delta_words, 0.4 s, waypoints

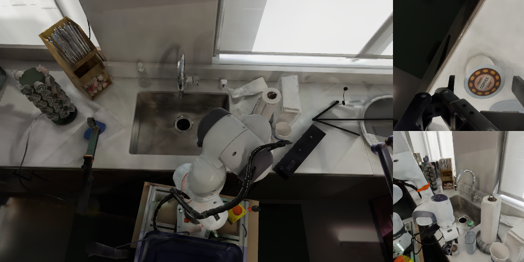R 281 1231 431, 5 100 4, -49 -1 87, 74. Camera 1278, 1 90 44, 100 -2 0

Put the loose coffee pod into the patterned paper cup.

R left 1 up 2 near 1 tipaway 0 close 39
